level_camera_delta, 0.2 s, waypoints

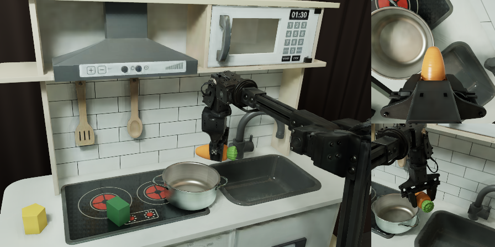R 85 314 625, 6 98 18, 28 -19 94, 36. Camera 416, 2 38 92, 100 -4 0

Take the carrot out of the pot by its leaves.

R529516515495501502494
